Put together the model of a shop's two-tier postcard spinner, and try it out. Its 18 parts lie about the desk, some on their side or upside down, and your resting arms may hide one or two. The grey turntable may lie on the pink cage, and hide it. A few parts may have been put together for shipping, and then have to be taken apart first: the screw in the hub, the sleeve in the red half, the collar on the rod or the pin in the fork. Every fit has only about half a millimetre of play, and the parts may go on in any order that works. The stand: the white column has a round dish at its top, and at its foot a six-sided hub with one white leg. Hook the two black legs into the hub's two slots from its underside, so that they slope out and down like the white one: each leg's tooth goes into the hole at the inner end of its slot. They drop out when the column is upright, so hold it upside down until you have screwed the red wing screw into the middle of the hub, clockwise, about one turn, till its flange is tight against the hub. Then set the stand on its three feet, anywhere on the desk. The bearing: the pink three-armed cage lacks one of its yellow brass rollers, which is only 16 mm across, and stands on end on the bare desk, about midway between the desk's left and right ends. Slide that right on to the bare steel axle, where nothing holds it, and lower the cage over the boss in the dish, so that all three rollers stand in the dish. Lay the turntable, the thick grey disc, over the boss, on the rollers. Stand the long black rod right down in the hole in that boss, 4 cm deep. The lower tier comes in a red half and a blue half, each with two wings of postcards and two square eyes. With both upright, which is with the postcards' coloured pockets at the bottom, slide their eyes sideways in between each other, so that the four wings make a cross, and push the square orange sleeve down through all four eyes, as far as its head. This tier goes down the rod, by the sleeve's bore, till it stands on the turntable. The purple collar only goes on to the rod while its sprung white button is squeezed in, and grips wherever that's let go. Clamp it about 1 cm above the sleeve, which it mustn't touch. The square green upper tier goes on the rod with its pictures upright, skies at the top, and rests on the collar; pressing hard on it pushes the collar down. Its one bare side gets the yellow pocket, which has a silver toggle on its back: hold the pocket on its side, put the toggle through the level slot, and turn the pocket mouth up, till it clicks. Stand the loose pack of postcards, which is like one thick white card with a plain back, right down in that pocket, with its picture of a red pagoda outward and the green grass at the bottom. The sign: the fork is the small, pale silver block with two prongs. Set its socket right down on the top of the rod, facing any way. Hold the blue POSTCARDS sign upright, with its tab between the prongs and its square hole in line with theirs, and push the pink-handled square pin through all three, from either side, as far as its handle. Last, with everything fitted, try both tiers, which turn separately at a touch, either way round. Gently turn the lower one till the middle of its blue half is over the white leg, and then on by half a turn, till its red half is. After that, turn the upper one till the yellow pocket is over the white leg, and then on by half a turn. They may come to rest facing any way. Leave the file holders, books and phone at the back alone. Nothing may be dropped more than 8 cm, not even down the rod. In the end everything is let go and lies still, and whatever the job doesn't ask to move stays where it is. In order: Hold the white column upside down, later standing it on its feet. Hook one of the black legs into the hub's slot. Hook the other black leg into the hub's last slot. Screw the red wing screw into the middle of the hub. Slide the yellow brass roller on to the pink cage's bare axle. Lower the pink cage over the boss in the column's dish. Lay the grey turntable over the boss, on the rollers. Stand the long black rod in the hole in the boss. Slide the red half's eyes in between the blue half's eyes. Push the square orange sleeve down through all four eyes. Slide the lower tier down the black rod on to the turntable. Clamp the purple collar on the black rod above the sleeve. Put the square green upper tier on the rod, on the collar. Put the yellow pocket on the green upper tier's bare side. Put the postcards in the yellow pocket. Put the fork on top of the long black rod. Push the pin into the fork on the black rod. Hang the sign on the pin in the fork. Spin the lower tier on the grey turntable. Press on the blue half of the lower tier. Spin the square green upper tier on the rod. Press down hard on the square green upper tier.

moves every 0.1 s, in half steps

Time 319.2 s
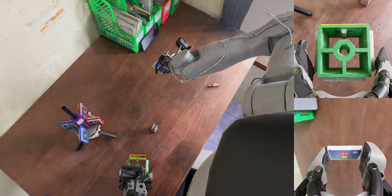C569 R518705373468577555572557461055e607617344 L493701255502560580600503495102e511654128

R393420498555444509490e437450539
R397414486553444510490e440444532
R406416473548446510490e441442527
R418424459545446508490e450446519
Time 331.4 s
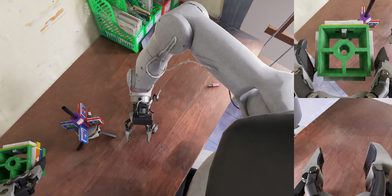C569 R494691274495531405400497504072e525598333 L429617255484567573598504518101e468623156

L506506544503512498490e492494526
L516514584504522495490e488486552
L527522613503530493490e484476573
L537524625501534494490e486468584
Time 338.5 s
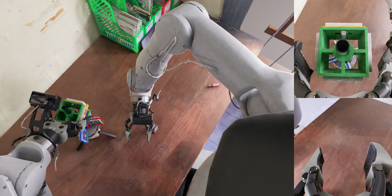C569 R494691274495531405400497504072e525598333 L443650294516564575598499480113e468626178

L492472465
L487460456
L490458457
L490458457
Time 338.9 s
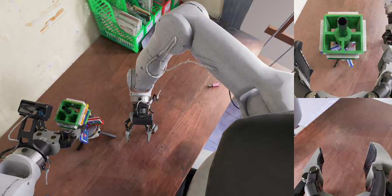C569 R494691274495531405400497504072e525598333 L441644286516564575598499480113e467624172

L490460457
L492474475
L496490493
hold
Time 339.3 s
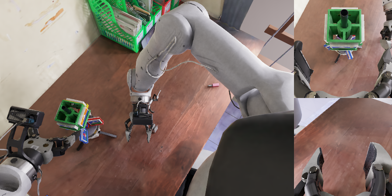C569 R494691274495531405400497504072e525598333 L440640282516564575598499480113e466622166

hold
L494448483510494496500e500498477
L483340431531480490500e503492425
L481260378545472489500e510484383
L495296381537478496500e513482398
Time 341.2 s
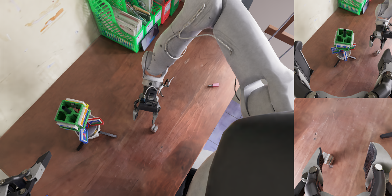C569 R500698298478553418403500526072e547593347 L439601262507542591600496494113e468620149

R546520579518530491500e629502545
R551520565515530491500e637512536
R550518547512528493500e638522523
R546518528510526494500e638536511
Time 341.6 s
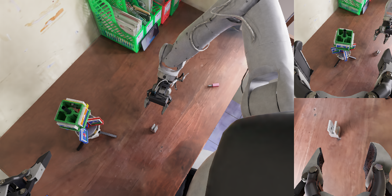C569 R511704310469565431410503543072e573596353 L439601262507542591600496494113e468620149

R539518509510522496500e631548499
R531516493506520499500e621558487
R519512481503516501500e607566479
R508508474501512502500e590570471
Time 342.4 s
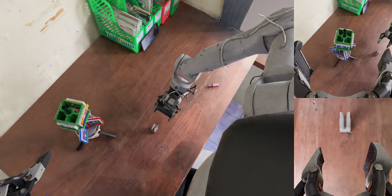C569 R517710305460571442418500557072e606618345 L439601262507542591600496494113e468620149

R492496486e517526485
R494498494e506510494
hold
hold
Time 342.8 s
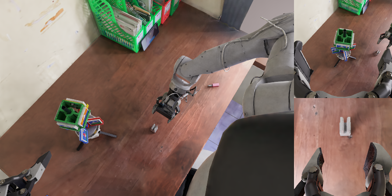C569 R517710303459571442418500557072e608621343 L439601262507542591600496494113e468620149

hold
hold
R493508493500502500477
R489516486500502500477
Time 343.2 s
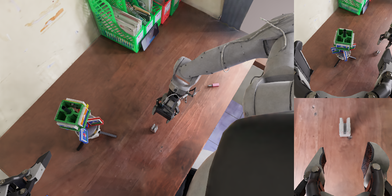C569 R516711302459571442418500558058e607622343 L439601262507542591600496494113e468620149

R487518482498500501485
R484516486e491524496
R484518486e491524496
R484520486
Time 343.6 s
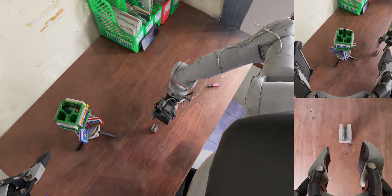C569 R514715299459570442418500558049e606627342 L439601262507542591600496494113e468620149

R485520483
R485516483
R486516485
R485518483e490522495
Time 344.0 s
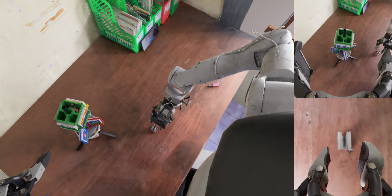C569 R511718296459570442418500558049e605634339 L439601262507542591600496494113e468620149

R488518484e488518496
R491516489
R492514491
R495508491
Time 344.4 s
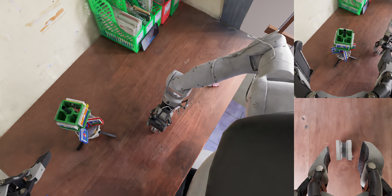C569 R509721294458570442418499558049e604637338 L439601262507542591600496494113e468620149

R497504495
R499504498500500500460e494494506
R500502500502502499460e495492508
R501500502502500499464
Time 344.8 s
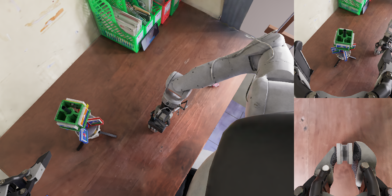C569 R509722293458570443419499558026e603637339 L439601262507542591600496494113e468620149

R500500500500500500475
R500500500500500500475
R500500500500500500475
R500452500
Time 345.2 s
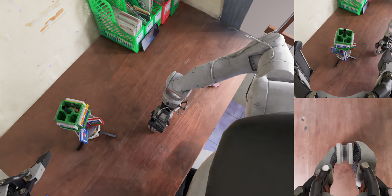C569 R509720293458570442419500559026e603636339 L439601262507542591600496494113e468620149

R500404500
R501428502
R508480502
R507504500
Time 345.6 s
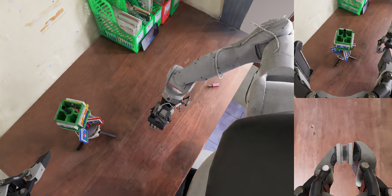C569 R509710294458570442419499558026e603626344 L439601262507542591600496494113e468620149

hold
hold
R502470499
R500440500
R499456503
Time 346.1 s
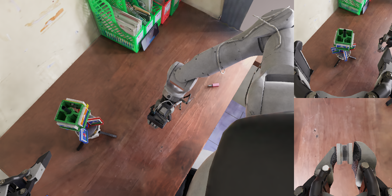C569 R508703294458570443419499559026e601619347 L439601262507542591600496494113e468620149

R504488500
hold
hold
hold
R495496503501502502490e498498501
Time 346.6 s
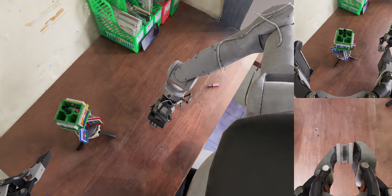C569 R508702294458570443419499558026e601617348 L439601262507542591600496494113e468620149

R477486512503504505490e498500501
R451470523506506510490e496506500
R423450535509510515490e491510501
R405430544512514519490e489512502
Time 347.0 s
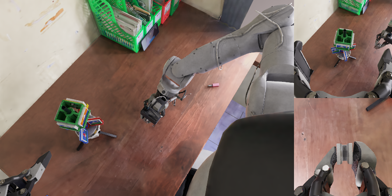C569 R498696299450570449423491563026e599618348 L439601262507542591600496494113e468620149

R394410549512518523490e485512502
R388388550513520525490e482512504
R390370551511520526490e477514505
R392352550511520529490e473512505
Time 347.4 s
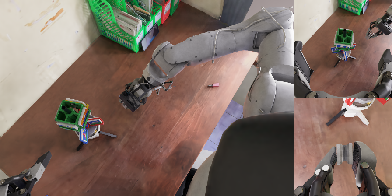C569 R477674310434565464435474572026e596620349 L439601262507542591600496494113e468620149

R401338549511520529490e469510507
R416328540508520528490e466506507
R433322532505518527490e465504508
R448322523504514526490e463500509
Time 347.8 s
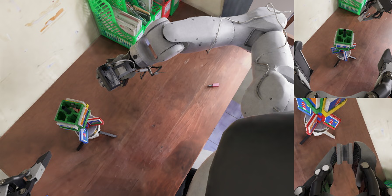C569 R462642318420555477451462579026e589621350 L439601262507542591600496494113e468620149

R463326516503514524490e461494510
R478336506502512522490e463490509
R492348498503508520490e466488507
R501366494502506518490e469488507
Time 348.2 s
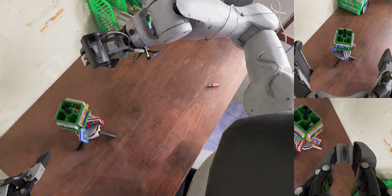C569 R459613320412545485463456582026e583619351 L439601262507542591600496494113e468620149

R506384491501506516490e475488506
R511408491501504513490e479488504
R511432491501502509490e483490503
R506458494e489492502
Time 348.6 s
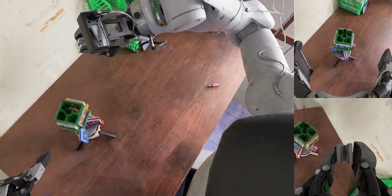C569 R461597319409539487469453583026e579617352 L439601262507542591600496494113e468620149

R502480496e494496501
R499494498
hold
hold
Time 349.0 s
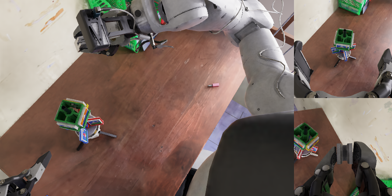C569 R461596318409538487469453583026e578617352 L439601262507542591600496494113e468620149

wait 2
R496502500497502499490e496502500
R482514497488506496490e481506500
R463532490478510490490e458512497
R449550478471512483490e438516494
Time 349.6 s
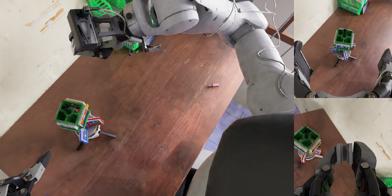C569 R456600318410542489472464589026e572618352 L439601262507542591600496494113e468620149

R439564458468512478490e421514490
R436572438467512473490e411506484
R443576422471512468490e404498481
R451576413478512469490e405488476
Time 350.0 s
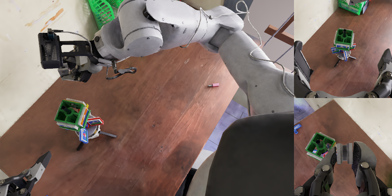C569 R444616307419557488479491597026e556619349 L439601262507542591600496494113e468620149

R463570413486510469490e412482475
R473560422492510472490e423478474
R482542441497508480490e441478477
R491524463500504488490e466484486
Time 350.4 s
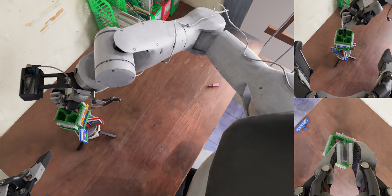C569 R440627294429570490485500599026e543616344 L439601262507542591600496494113e468620149

R497510483e484492493
R498500497
hold
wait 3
R500502496501500502490
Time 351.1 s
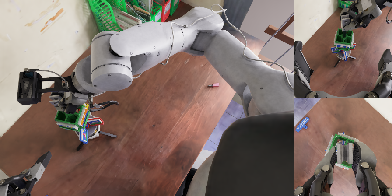C569 R439628293430570490486500599026e541615344 L439601262507542591600496494113e468620149

R500502493
R500502493
R500504496
R499508498e510486508
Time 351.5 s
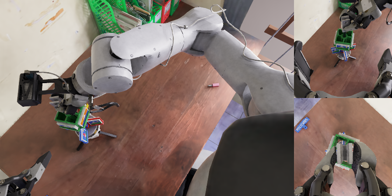C569 R439629292429570490486500599026e541615344 L439601262507542591600496494113e468620149

R501510497e510484508
R502508503
R501504502
R500506500
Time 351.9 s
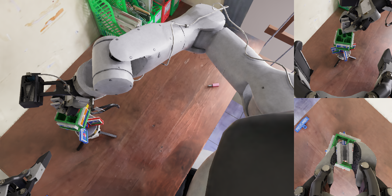C569 R439630292429570490486499599026e542613345 L439601262507542591600496494113e468620149

R500508500
R500512500
R500512500e508494505
R502508499e509490506
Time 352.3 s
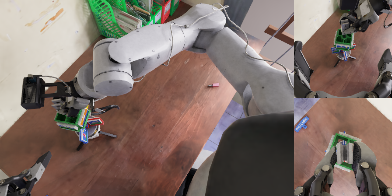C569 R439632292430570490486500599026e542613345 L439601262507542591600496494113e468620149

R501504502
R501504502
R500508500
R500512500
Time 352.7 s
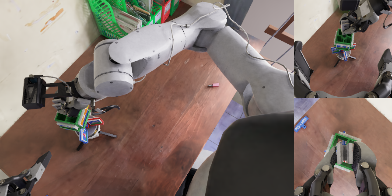C569 R439633292429570490486499599026e543613345 L439601262507542591600496494113e468620149

R500510500
R502510499
R500510500
R500512500
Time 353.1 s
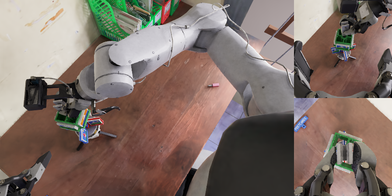C569 R439634292429570490486499599026e543613345 L439601262507542591600496494113e468620149

R501512502
R501508502
R502508499
R502510499
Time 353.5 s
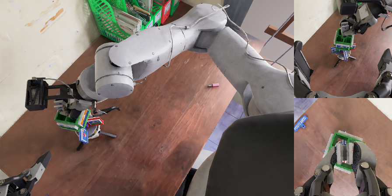C569 R439635292429570490486499599026e543614345 L439601262507542591600496494113e468620149

R502512499
R500512500
R502512499
R503512501
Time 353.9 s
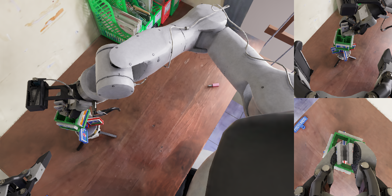C569 R439636292428569490486499599026e544614345 L439601262507542591600496494113e468620149

R500500500500500500490
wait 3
R500502500500500500519
R500502500500500500519
R500502500500500500516
hold
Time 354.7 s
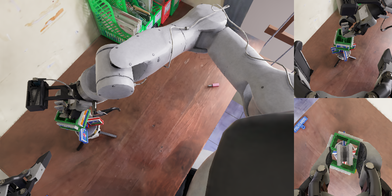C569 R439636292428569490486499599043e544614345 L439601262507542591600496494113e468620149

hold
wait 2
R515486502
R528472504
R534460505
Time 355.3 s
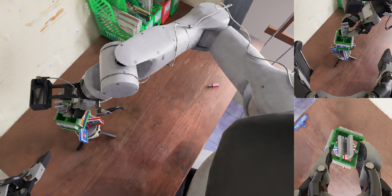C569 R443633292429570490486499599043e546613346 L439601262507542591600496494113e468620149

R535456507
R535458507
R535458507
R519472505
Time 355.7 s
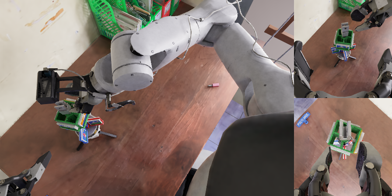C569 R449627293429570490486499599043e549611348 L439601262507542591600496494113e468620149

R507486503
hold
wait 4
L495512503496498498500e499498503
L484544508488492488500e499498506
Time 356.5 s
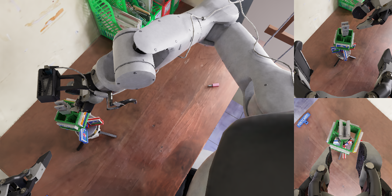C569 R450626293429569490486499599043e550610349 L438603262507543590600494496113e468620149

L467592511477484479500e498500508
L457640510468478470500e497500514
L451680500456472463500e496500517
L451710481448466461500e494498520
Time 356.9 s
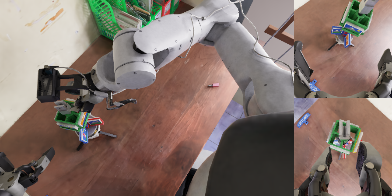C569 R450625293428569490486499599043e550610349 L428633262503563577595473518113e467620152

L454728456440462464500e494498520
L458732425435458467500e495500522
L462724396434456473500e496500521
L468702372435456479500e496500517
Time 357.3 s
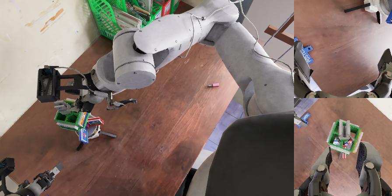C569 R450625293428569490486499599043e550610349 L420679245502590543576471559113e466620155

L471672358437458485500e496498517
L474636359444464492500e497498514
L478598373451470497500e497498511
L484566397462476500500e498498508
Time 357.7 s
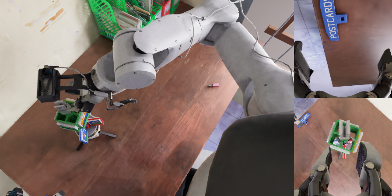C569 R450625293428569490486499599043e550610349 L415704218501600507556494583113e466620158

L489534441479486501500e499498506
L496512479491496501500e499498503
hold
hold
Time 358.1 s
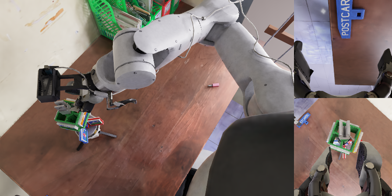C569 R450625293428569490486499599043e550610349 L415707213501600500553499585113e466619158

hold
hold
R500470500
R500440500
R494448501
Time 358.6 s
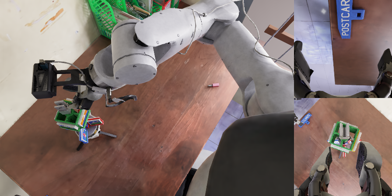C569 R450619293429569491486499599043e549608348 L415707213501600500553500585113e466619159

R494478499
hold
hold
R500508500e500500500
R505520504499500494500e504502502
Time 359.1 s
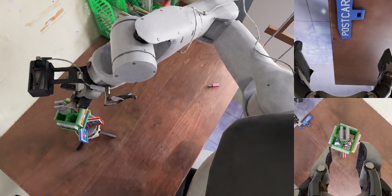C569 R450618293429569490486499599043e548607348 L415707213501600500553500585113e466619159

R510538508494500487500e509506504
R517560513490502480500e518508506
R525580518487504475500e526512508
R536592520485504472500e532514511
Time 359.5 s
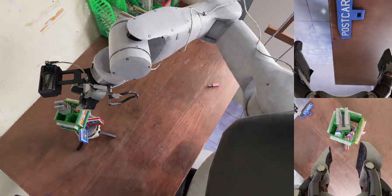C569 R454630295439578485487509599043e552608350 L415707213501600500553500585113e466619159

R546602521480506468500e538514512
R556612522477510463500e544514511
R567618525475512459500e547514511
R577620523469514458500e553514510
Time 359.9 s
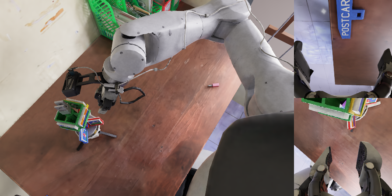C569 R466651298460587472497529596043e560611352 L415707213501600500553500585113e466619159

R586618522467518457500e560512510
R595612521465524454500e562510506
R602604517462528453500e564506505
R605598515460532454500e569502502
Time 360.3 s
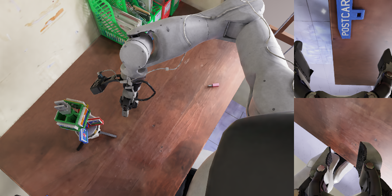C569 R485672300482586452524551582043e573612353 L415707213501600500553500585113e466619159

R609592517458538455500e573498500
R609582520458544455500e575494496
R605572522460550454500e574490494
R603566526461556456500e574484490
